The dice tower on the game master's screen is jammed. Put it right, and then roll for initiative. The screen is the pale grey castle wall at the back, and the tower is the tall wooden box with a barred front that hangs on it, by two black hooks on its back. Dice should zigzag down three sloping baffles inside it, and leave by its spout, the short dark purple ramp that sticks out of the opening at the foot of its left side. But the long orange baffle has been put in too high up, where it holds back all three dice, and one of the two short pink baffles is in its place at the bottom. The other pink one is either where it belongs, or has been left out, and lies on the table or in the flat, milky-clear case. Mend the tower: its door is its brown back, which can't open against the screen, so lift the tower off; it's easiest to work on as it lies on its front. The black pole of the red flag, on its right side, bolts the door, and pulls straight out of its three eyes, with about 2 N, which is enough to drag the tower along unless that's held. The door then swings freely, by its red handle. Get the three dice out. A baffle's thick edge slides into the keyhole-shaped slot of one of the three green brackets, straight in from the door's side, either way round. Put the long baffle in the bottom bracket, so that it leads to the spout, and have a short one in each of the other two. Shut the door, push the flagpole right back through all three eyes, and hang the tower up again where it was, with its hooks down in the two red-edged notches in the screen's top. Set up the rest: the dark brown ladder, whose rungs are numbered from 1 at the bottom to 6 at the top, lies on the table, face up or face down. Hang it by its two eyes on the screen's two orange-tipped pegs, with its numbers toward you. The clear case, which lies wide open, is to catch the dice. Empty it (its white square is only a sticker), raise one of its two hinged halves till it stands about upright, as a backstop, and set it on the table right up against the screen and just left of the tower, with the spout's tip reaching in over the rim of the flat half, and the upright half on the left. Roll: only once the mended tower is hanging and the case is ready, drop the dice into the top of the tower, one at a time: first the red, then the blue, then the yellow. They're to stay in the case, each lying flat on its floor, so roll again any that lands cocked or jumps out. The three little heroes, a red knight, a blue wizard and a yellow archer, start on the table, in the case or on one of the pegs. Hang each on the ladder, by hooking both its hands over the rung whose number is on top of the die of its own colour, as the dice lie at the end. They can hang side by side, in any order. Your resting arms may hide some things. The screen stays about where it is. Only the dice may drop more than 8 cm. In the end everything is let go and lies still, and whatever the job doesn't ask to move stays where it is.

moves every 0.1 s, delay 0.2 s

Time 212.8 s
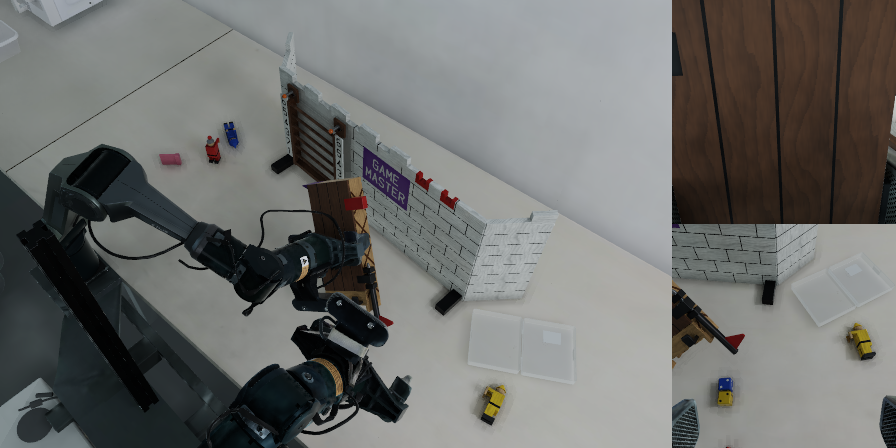C552 R516690336547569554576499435100 L506716405555552565418548531087

hold
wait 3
R501499513503505509500 L487510504491493502490
R502499525506509517500 L473519509482487504490
R503501542508516529500 L455532515470477507490
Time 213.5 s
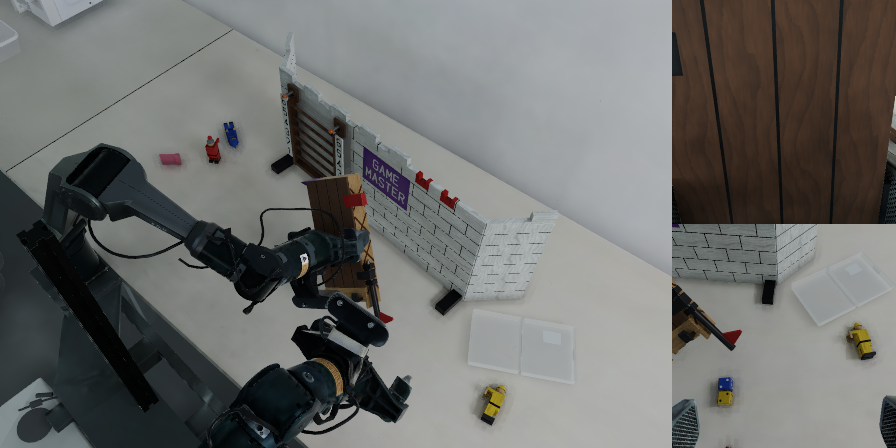C552 R516690337546570555576501435100 L505715405554552566417548530087

R504503552508521535500 L444541518463471508490
R502508561508525538460 L439545518458468509490
R499512566507528539460 L438546515457468509490
R495518567504530539469 L440545512457468508490
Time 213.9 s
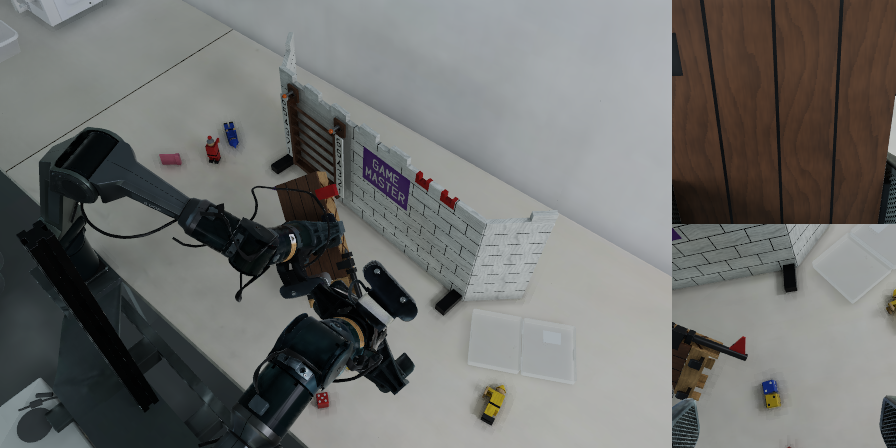C552 R516692352529581551556528422086 L488725413530577557411543488087

R493523568501531538488 L442544510457469507490
R488530566498532536500 L450540507461472506490
R485535565495533535500 L457535504464475505490
R481541562492534533500 L473531499474482502490
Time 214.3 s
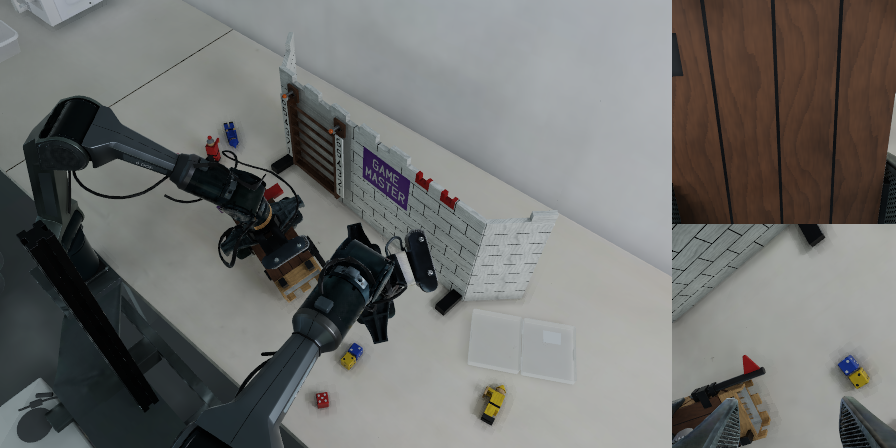C552 R514700373507590543510542410055 L467738421504597524421518441087

R478546560490534532500 L486529496482488500490
R475547552488532528500 L498525494490494498490
R474547546488531524500 L504524493494497497490
R477540535489526519500 L505519493496498498490
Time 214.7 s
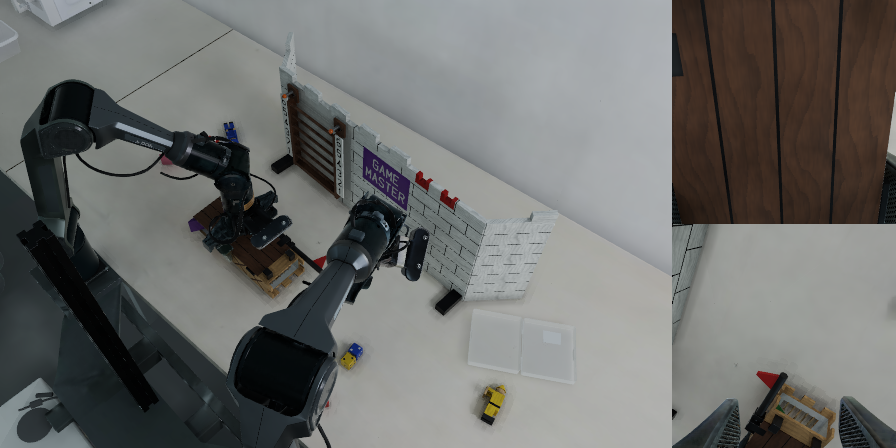C552 R508716393488594531463525410055 L458745422498600504431501428087

R479535528490522515500 L504514494497498498490
R484525520492516510500 L503509495497498499490
R487518515494512507500 L503508495497497499490
R492508509497507504500 L503508494497497499490
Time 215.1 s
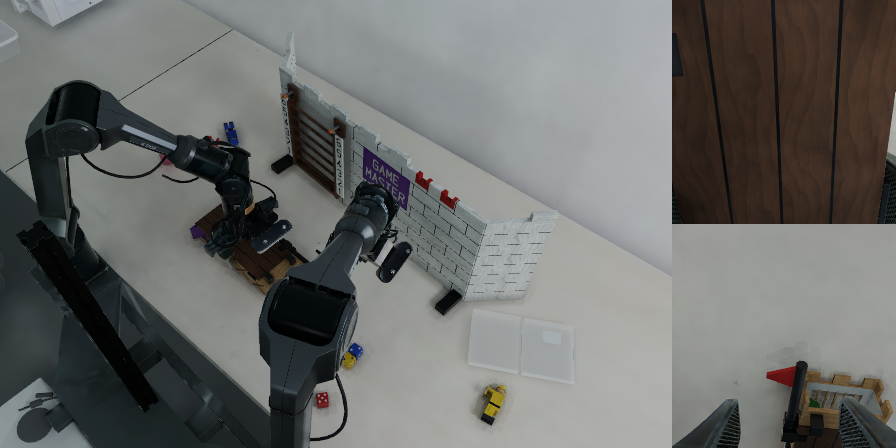C552 R501729402477595522439504421055 L458748422499600503430501428087

R495502505499504502500 L503508494497497499490
R496499502 L502507495
R497498501 L501505497
R497499501 L500503499
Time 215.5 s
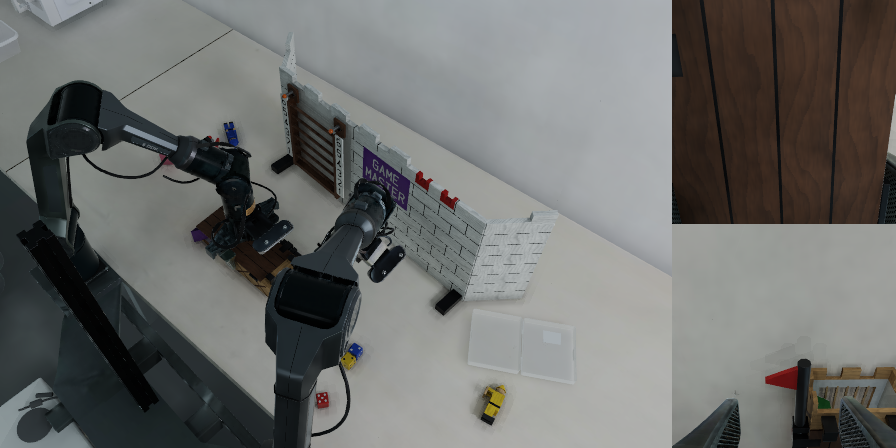C552 R500732404476595521434500424055 L459749421500600501432501427087

R497499501 L499503499
R497499501 L500503499
R498499500 L500502499
L500502499
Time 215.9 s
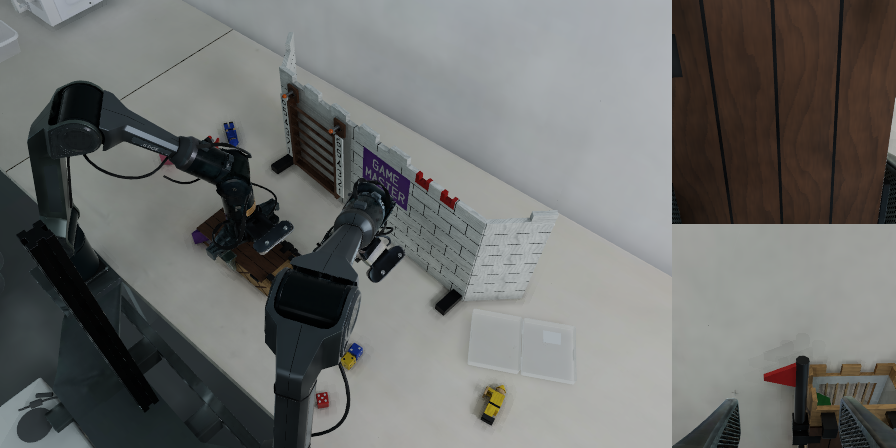C552 R499732405476595521434499425055 L459749421500600500432500427087

L499502499
L500502499
L500502500
hold
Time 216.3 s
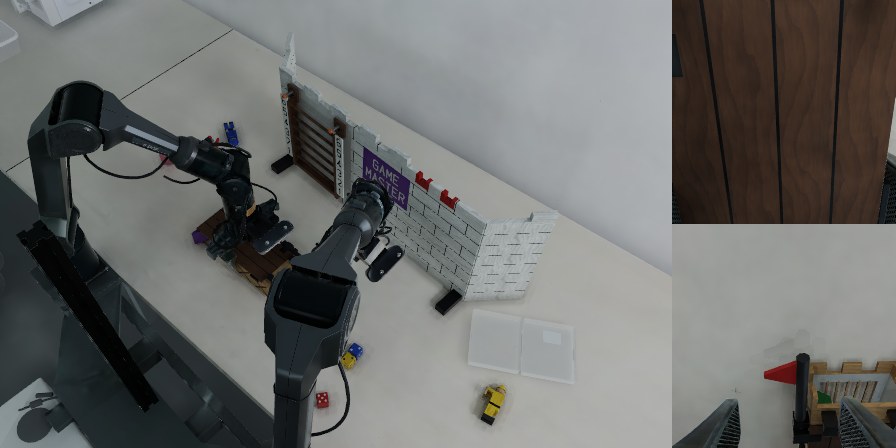C552 R499732405476595521434500425055 L459749421500600500432500427087

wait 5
R495511505503500498500
R490523510506500495500
R487530514506500495500
R488531514505500496500
R493528512503499498500
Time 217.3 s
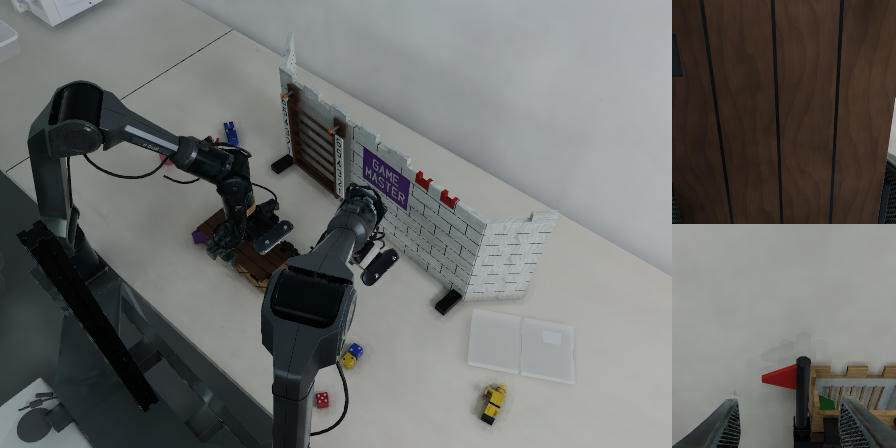C552 R496736407479594526433506426055 L459749421500600500432500427087

R496526508
R498518505
R499511502
R500507500
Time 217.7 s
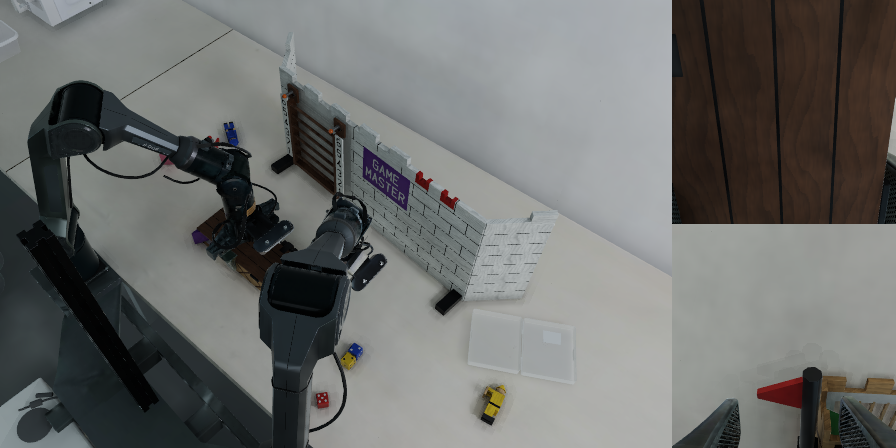C552 R494743410481594529433509426055 L459749421500600500432500426087

R500506500
R500506499499499500460
R500506499499499500460
R500505499499499500460
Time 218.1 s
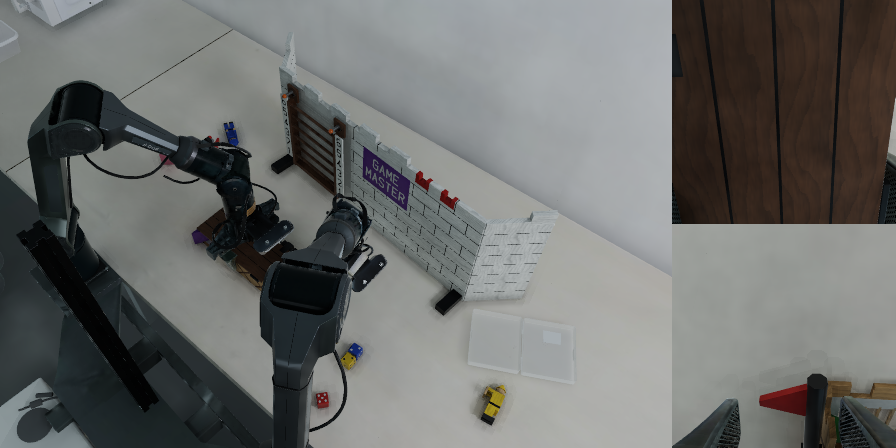C552 R494744410481594529433509426041 L459749421500600500432500426087

R500504499499500500467
R500503499499500500467
R500503499499500500467
R500503499
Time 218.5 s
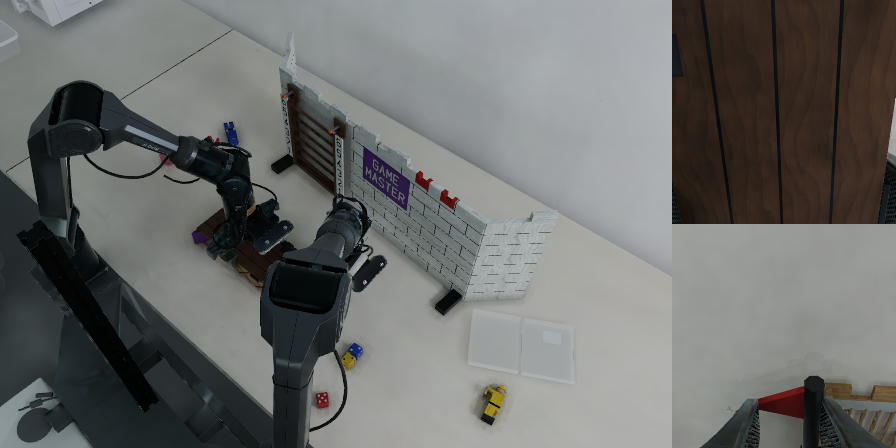C552 R494744410481594529434509426034 L459749421500600500432500426087

R500502499
R500502499
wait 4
R506501494
R513501489
R517502484
R521501480
R523500478
R523498479
R523500489499499500490
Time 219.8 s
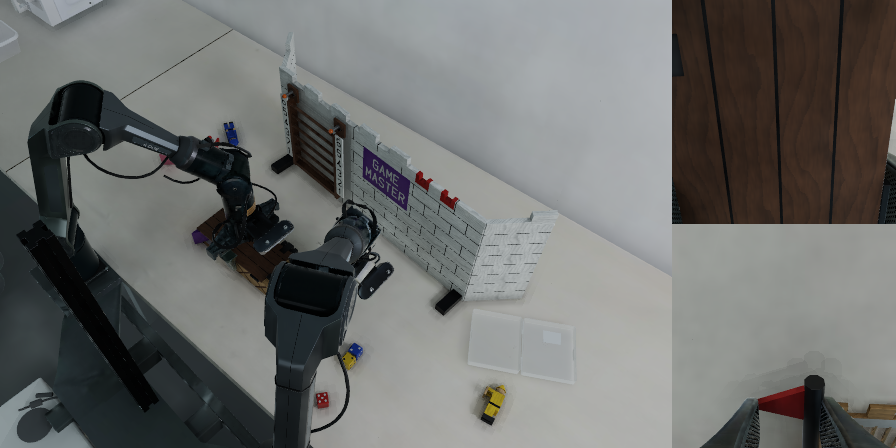C552 R499746406480594528433507426034 L459749421500600500432500426087

R523502498498499501490
R523505509497500503490
R522505517497500504490
R516503515498499503490
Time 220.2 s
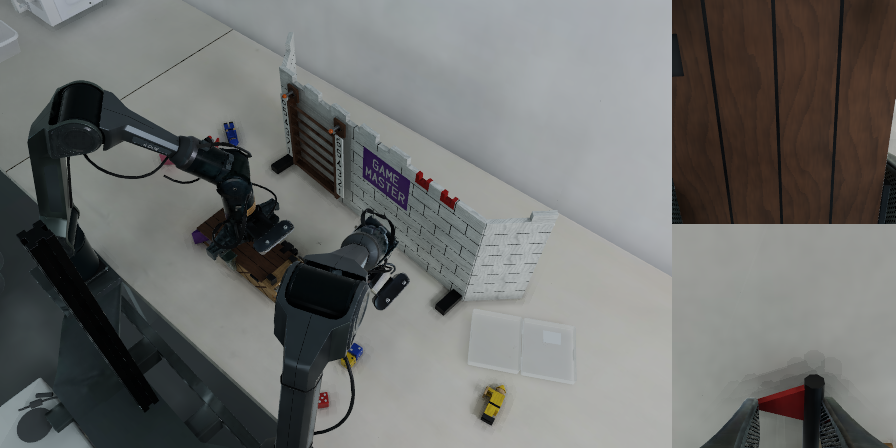C552 R505750404478595524433503426034 L459749421500600500432500426087

R511504509
R507504504 L499501500501500500514
R507503502 L499501500501500500514
R507503502 L499501500501500500511
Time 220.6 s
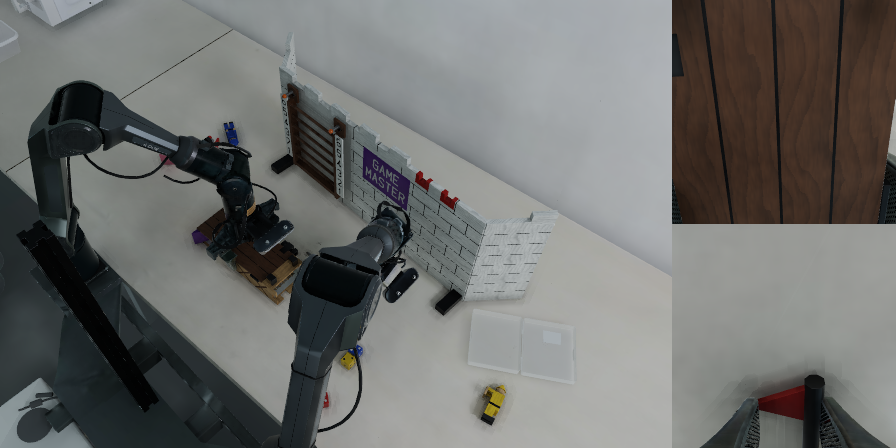C552 R507751407474594521434498425034 L459749421500600500432500426088

R507503502 L499497500
R507503502 L499496500
R507503502 L499496500
R507503502 L499482501
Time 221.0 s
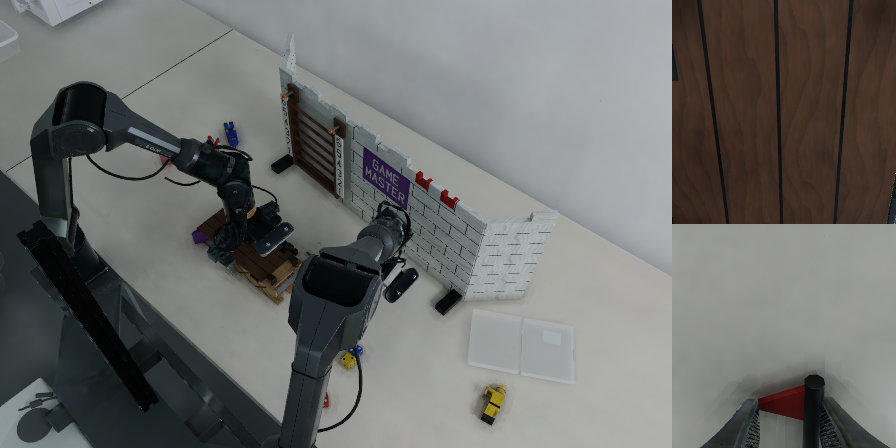C552 R507751407474594521434498425034 L459751421501600500433500426098

R507503502 L499468501
R507503502501500498521 L499459506500491499500
R507503502501500498521 L499457510500482498500
R510491499501501498518 L498471516500471497500
R512474495 L497483521500463496500
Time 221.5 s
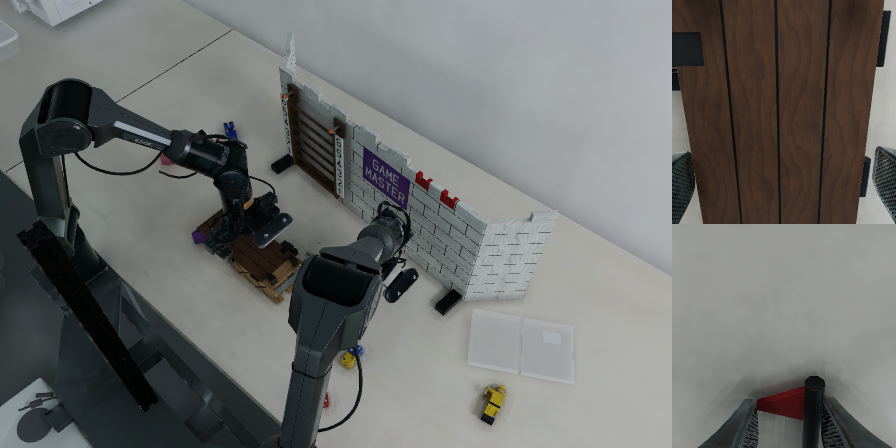C552 R507752407474594521434498425052 L459741421502600500438501422098

R494467489507501505540 L498491524500459495460
R474460486513500511540 L497494525500457495460
R452464486517499517532 L497496525500457494460
R442471490519499519513 L498496525500457493468
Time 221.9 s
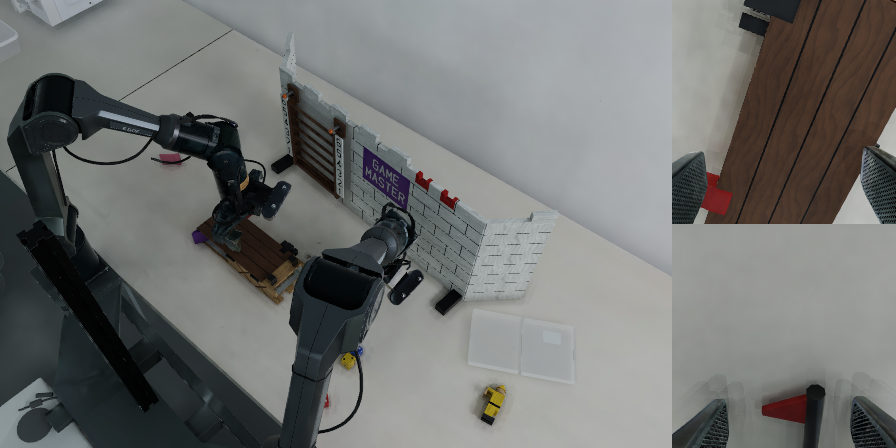C552 R507748403471593524434499425087 L458737427505600502476503403066

R447477494519500517500 L499496526500457493481
R455479497518501514500 L499496526501457493493
R467480500515501510500 L499495526501458493500
R475481501512500507500 L499495525501459493500
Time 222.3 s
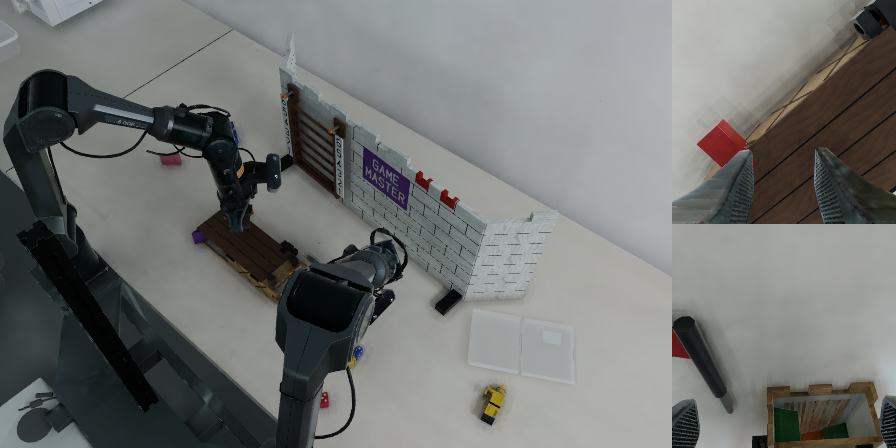C552 R490744398453580537434496425099 L457736434508600505523503403035

R487482503509500504500 L499495523501463494500
R493484503507500501500 L499496521501467494500
R496485503505500500500 L500496517501475495500
R497486503504500500500 L500497513501481496500
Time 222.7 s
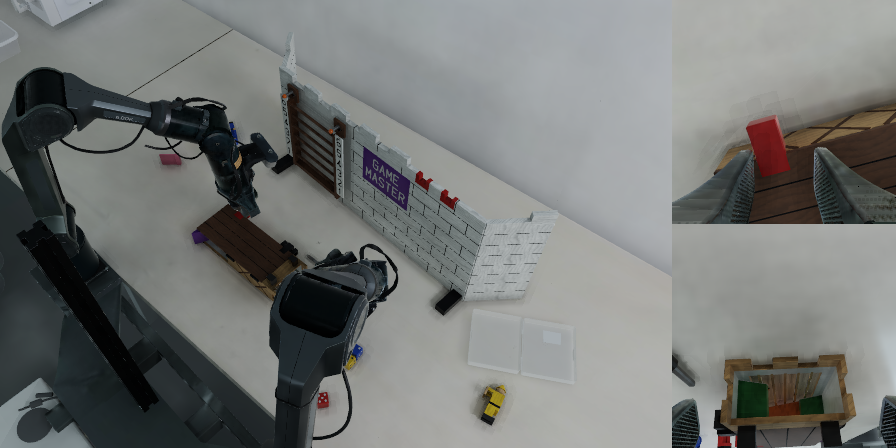C552 R484742398449575543434498425099 L456736441510599510562502421034

R498486503504500500500 L501497509501489497500
R498486503504500500500 L501497507501494498500
R498489503503500500500 L501497505501498498500
R498494501 L502497505
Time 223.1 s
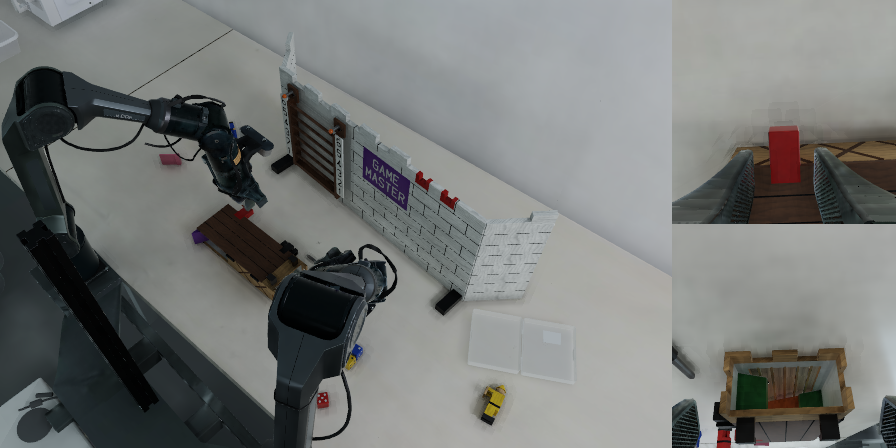C552 R484740398449574544434500425099 L456736443510599512573501432034

R498497500 L502497505
L502497505
L502497504
L501498502
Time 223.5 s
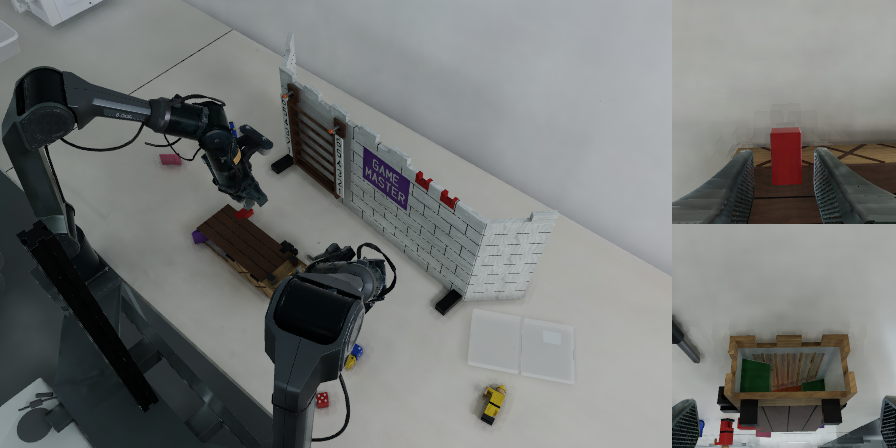C552 R484739398449573546434501425099 L456736444510599513574501433034

L501498501
hold
hold
hold
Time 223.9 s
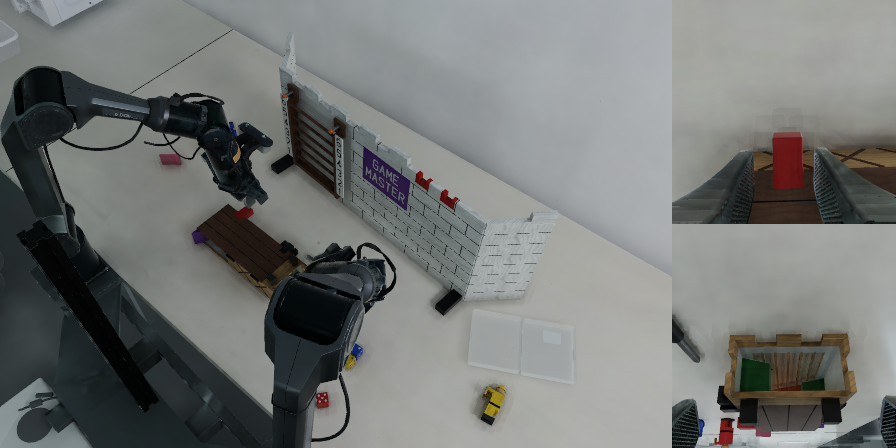C552 R483739398449573545434501425099 L456735444511598513574500433034

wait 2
R494508506
R488517511500501501500
R486523515
R489526516
R493523514
R495519514
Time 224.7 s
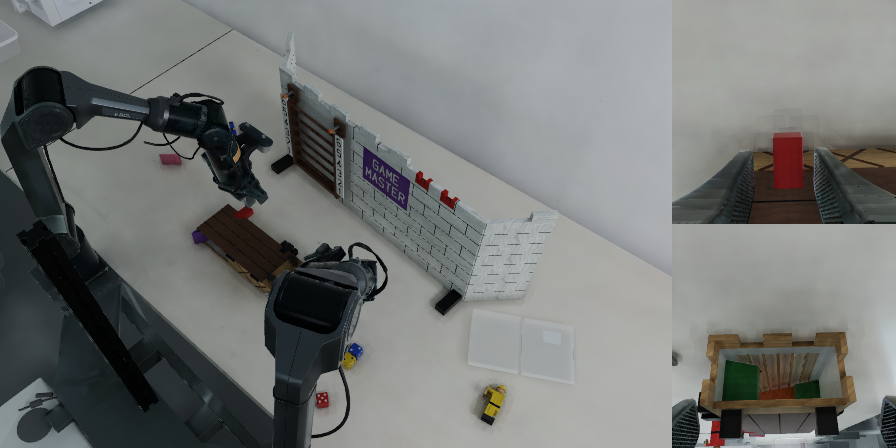C552 R478743401447572545434499425099 L456735444511598513574500433034

R499512511
R502507508
R505504506
R506504506
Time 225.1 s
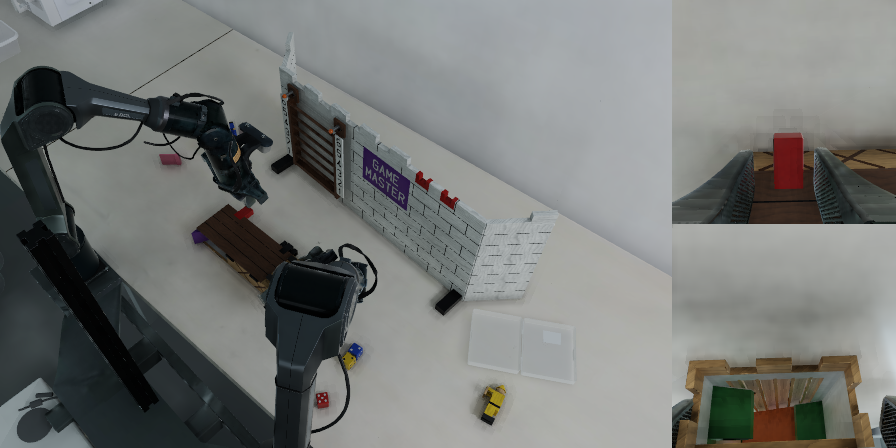C552 R475747403447572545434498425100 L456735444511598513574500433034

R506504506501501498460
R506504506501501498460
R504504503500501498460
R503504502500500498460
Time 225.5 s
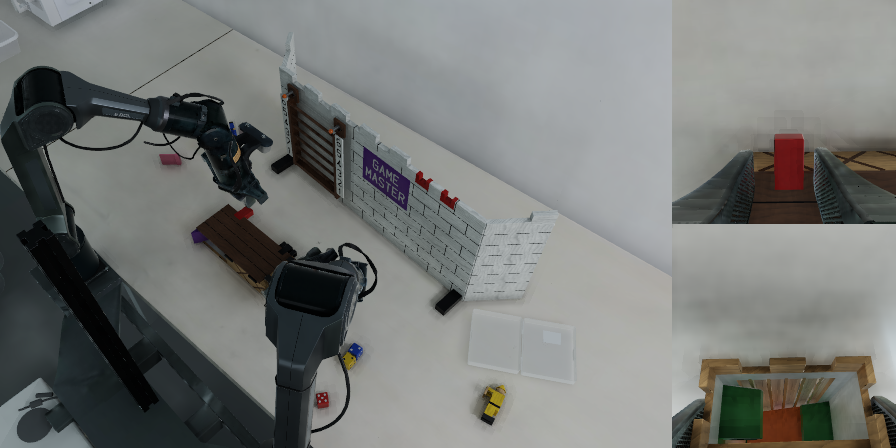C552 R476747404448572546434499425085 L456735444511598513574500433034

R503503502500500499460
R503503502500500499460
R503504501499500497490
R502505500497500495490
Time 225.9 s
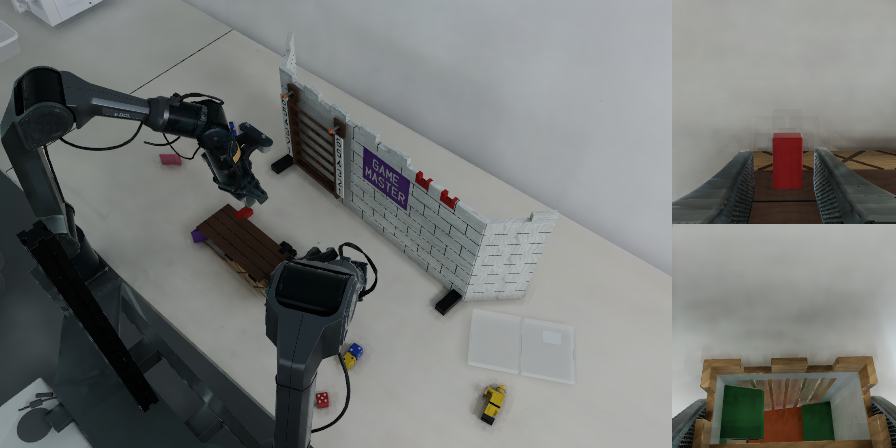C552 R475747404447572546434499425085 L456735444511598513574500433034

R502505500497500496490
R502504499498501497490
R502504498498501498490
R502504497
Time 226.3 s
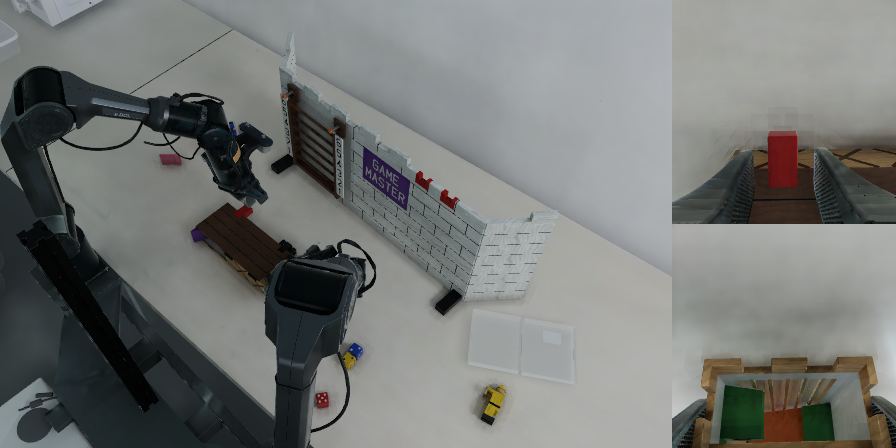C552 R475747405448573545434500425085 L456735444512598513574500433034

R502504497
R502504497
R502504498
R502504498
R502504498
R502504498
R502504498
R502504498
R502504498
R502504498 L501510501
R502504498 L502519502500502500500
R502504498 L502527502
R502504498 L500532501500503501500
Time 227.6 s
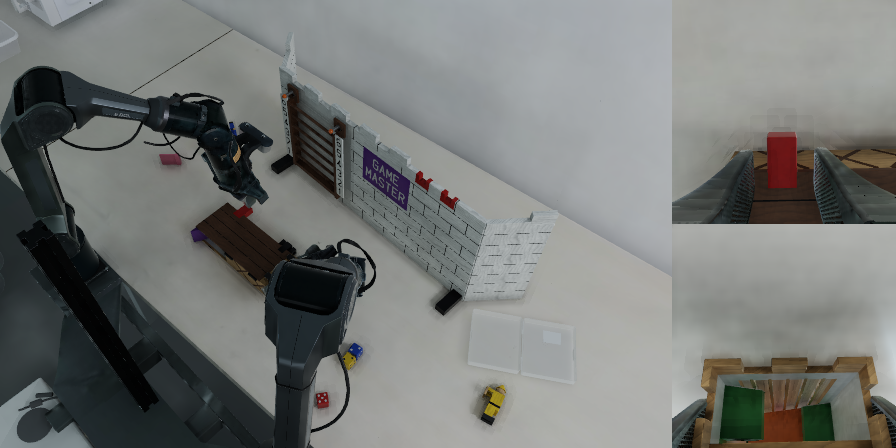C552 R475747405448573545434500425085 L457736445513598514574500433034

R502504498 L498529500
R502504498 L498524500
R502504498 L497516499
R502504498 L497511499
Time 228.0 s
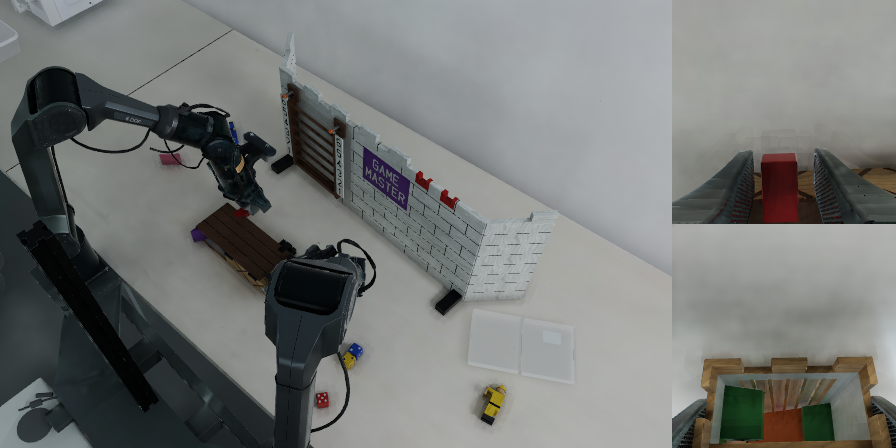C552 R475747405448573545434500425085 L458743445513598514572500431034

R502504498 L496508499
R502504498 L496508499
R502504498 L496508499499500502495
R502504498 L496508499499500502495
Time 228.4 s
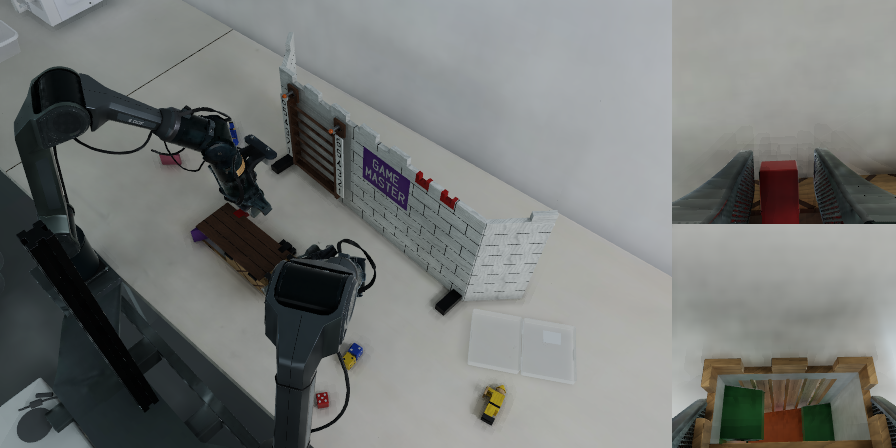C552 R475747405448573545434500425085 L458744445514598514572500431034

R502504498 L497506498499500502492
R502504498 L498504499499500501492
R502504498 L499502499500500501492
R502504498 L500501499500500500492
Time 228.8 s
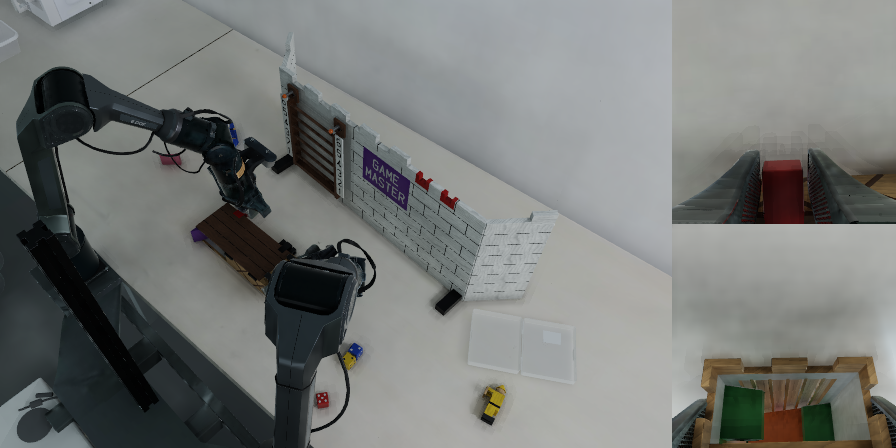C552 R475747405448573545434500425085 L457746445512598513572500431024

R502504498 L500500499500500500492
R502504498 L500500499500500500492
R502504498 L500500499500500500495
R502504498 L500500500500500500495
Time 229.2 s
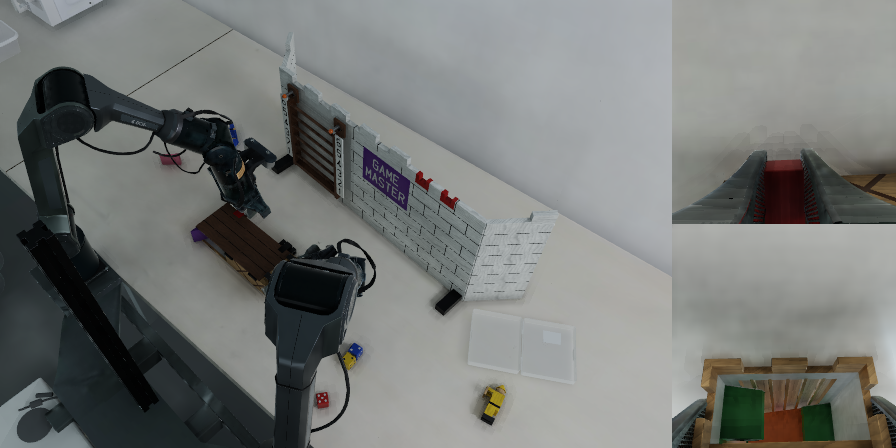C552 R475747405448573545434500425085 L457746445512598513572501431020

R502504498 L500488499501500499506
R502504498 L500475499502501498500
R502504498 L498464497503500497500
R502504497 L496456495504501496500
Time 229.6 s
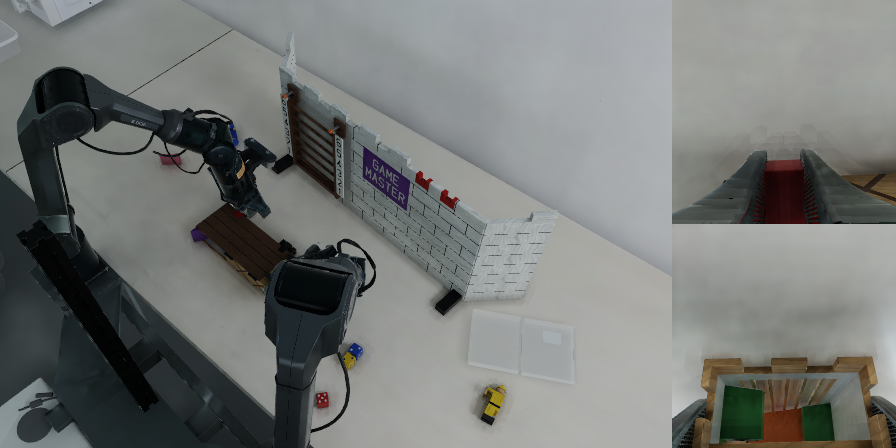C552 R475747405448573545434500425085 L457745445513598514573500431020

R502504497 L492456490505501496500
R503504497 L489457487505501496500
R503504497 L485462483504501496500
R502504497 L482465480504501497500
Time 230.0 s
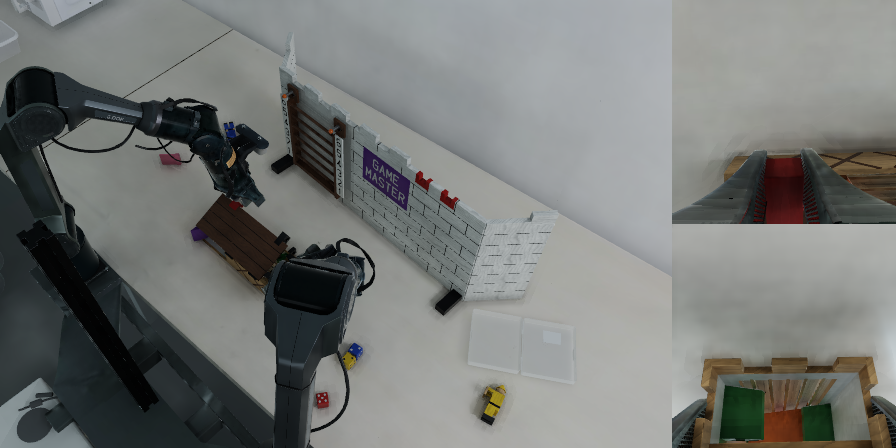C552 R475747405449573545434500425085 L455732443518597519573500431020

R502504496 L479470477504501497500
R502503497 L476473474504501497500
R502503497 L474479472504501497500
R501504497 L472483471503501497500
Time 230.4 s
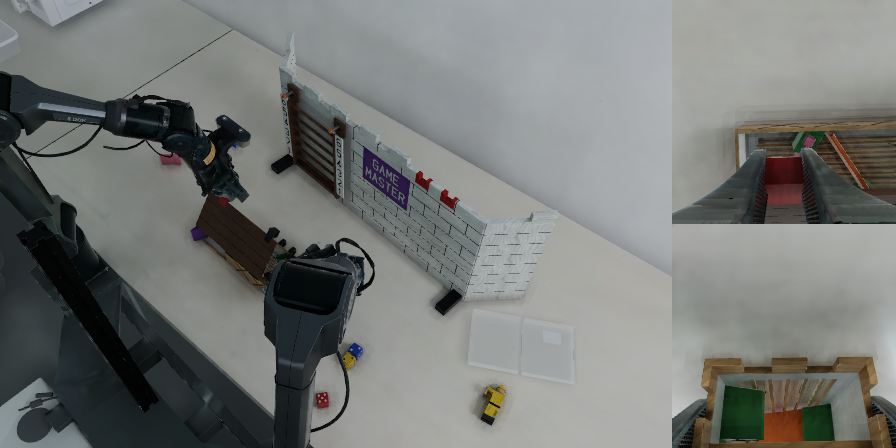C552 R475747405449573545434500425085 L450723438522595524573500431020

R501503497 L471490470503501498500
R501503497 L470494469503501498500
R501503497 L470501468503500499500
R501503497 L469506468502500499500
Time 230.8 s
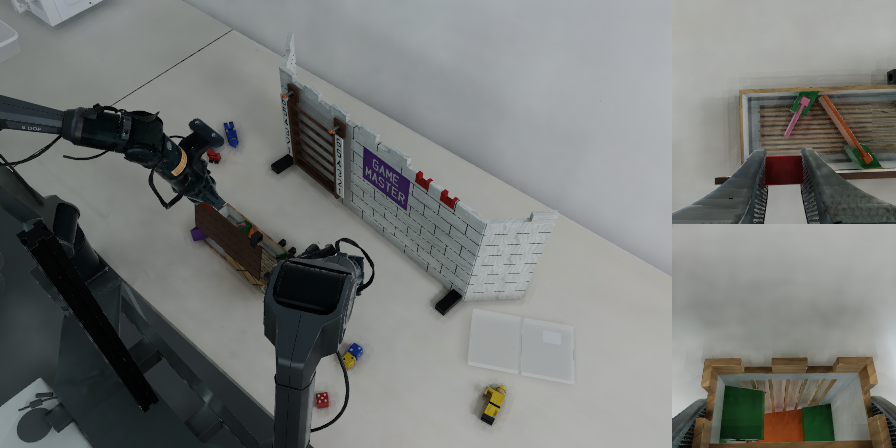C552 R475747405449573545434500425085 L442718429528592529572500431020

R501503497 L470512469
R502503497 L469518470
R502503497 L471524472498501503500
R501503497 L473528474498501504500
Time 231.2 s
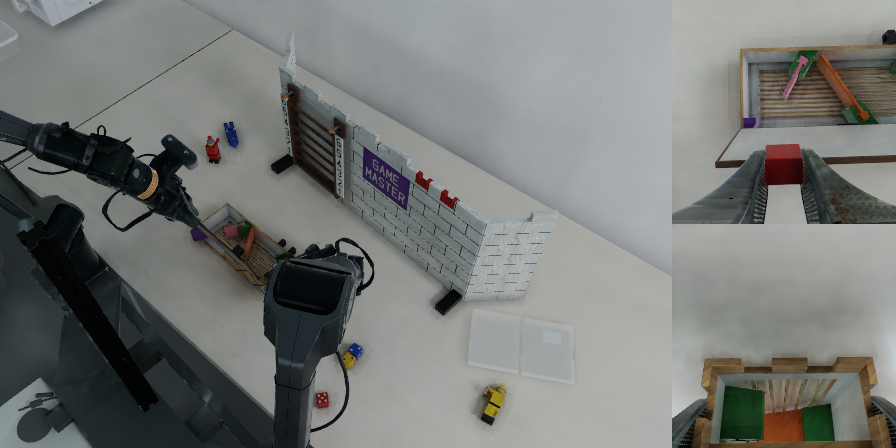C552 R475747405449573545434500425085 L433719421530590532573500431020

R501503497 L476533478498500504500
R501503497 L479536481498500503500
R501503497 L484538485
R501503497 L488539489
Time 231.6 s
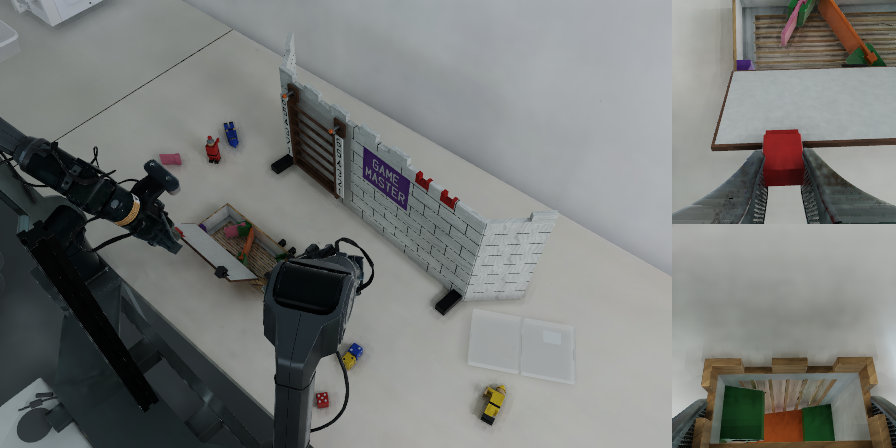C552 R475747405449573545434500425085 L426728413529591529572499431020

R501503497 L493534494500500502500
R501503497 L496528497
R501503497 L499516499
R500503497 L500508501
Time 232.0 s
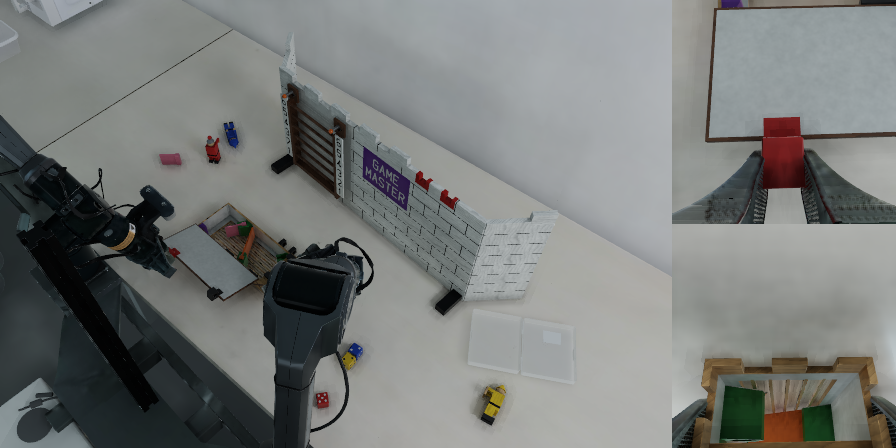C552 R475747406450574545433500425085 L422739409527592528572500431020

R500502497 L501503501
R500502497
R500502497
R500502497
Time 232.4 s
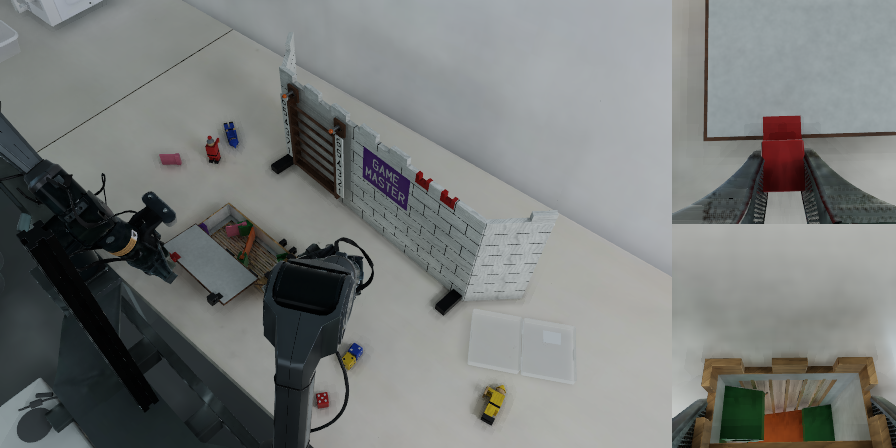C552 R475747406450574545433500425085 L422741409527592527572500431020

R500502497
R500502497
R500502497
R500502497
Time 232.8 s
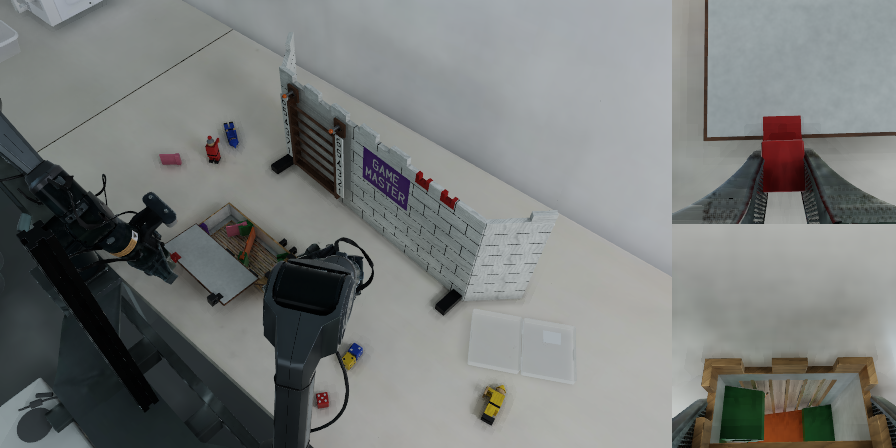C552 R476747406450574545433500426085 L422742409527592528572500431020

R500502497
R500502497
R500502497
R500502497 L501499500499500500514
R500502497 L500499500499500500510
R500502497 L500500499500500500505
R500502497
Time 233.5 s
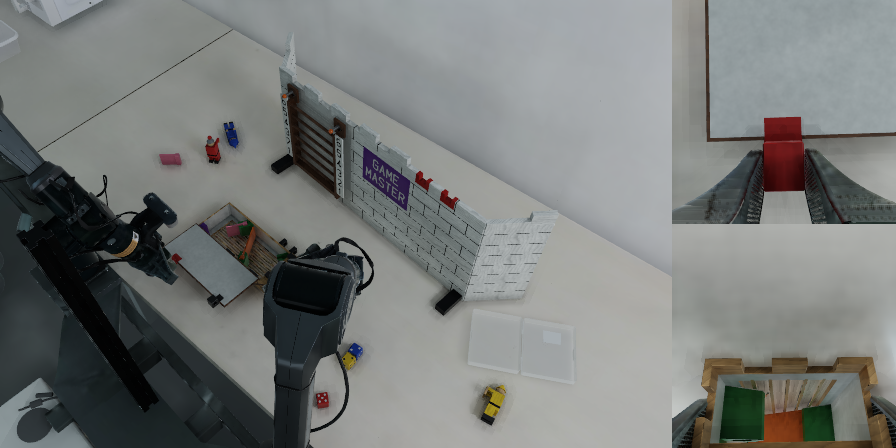C552 R476747406450574545433500426085 L422742410526592528571501430030

R499502497
R499502497
R500502498 L500486500
R500501498 L500472500
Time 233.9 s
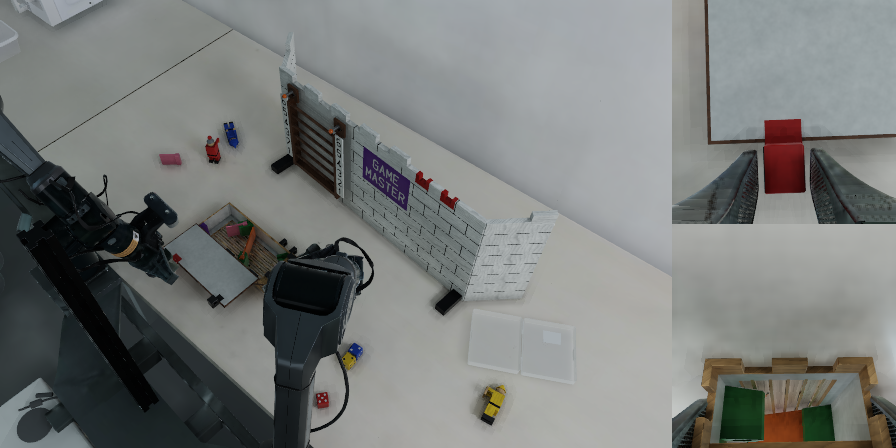C552 R476747406450574545433500426085 L422742410527592529571501430030

R500501498 L511474502496510506500
R500502498 L511485504496512508500
R500502498 L520494505494521512500
R500502498 L517498502495517509500
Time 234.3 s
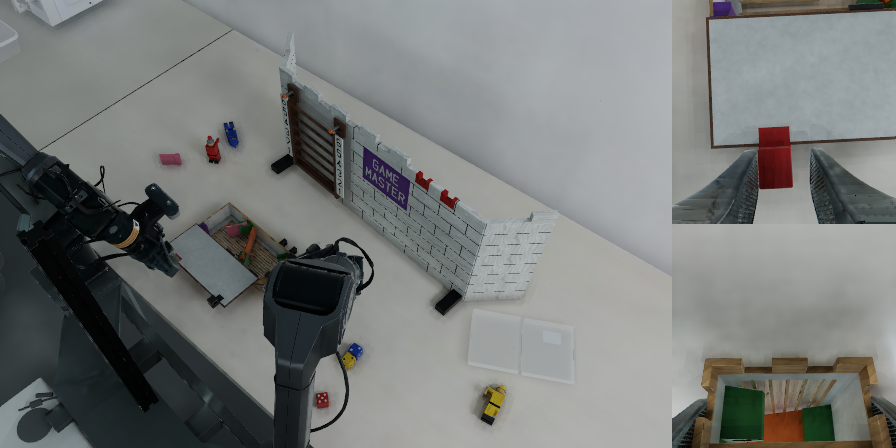C552 R476747406450574545433500426085 L425735410524594525567502426030

R500502498 L533499514494523504500
R500502498 L545502526493527499500
R500502497 L549501538496528495495
R500502497 L546499541499525492495
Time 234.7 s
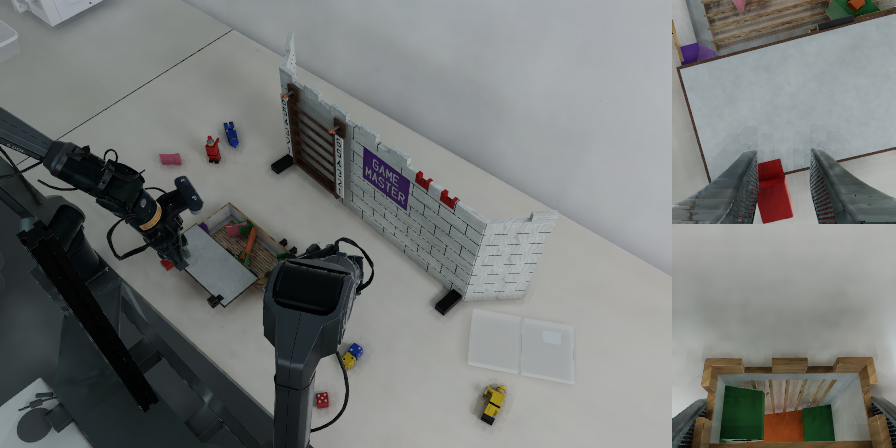C552 R476747406450574545433500426085 L433735415520597514549502413030

R500502498 L535498540502518491492
R500502498 L527497536503513492492
R500501498 L518497528503508494495
R500501498 L513497522503506495500
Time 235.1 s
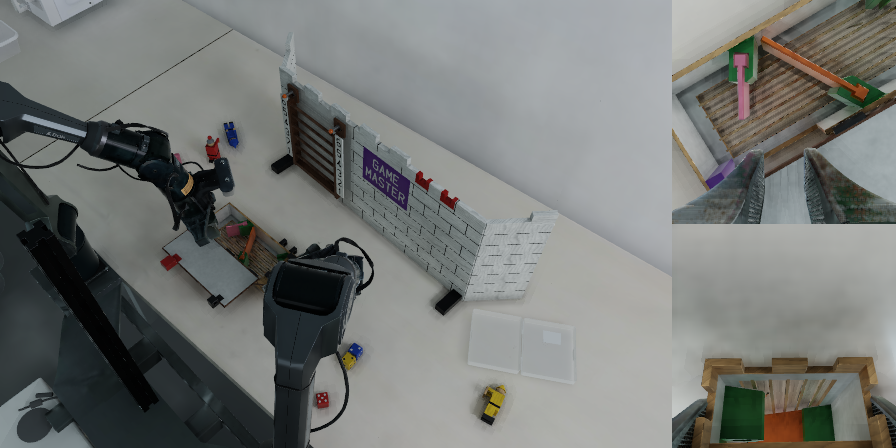C552 R476747406450574545433500426085 L445736428529596507527499404020

R500502498 L509498513502503496500
R500502498 L506498507501501497500
R500502498 L505498503
R500502498 L504497502
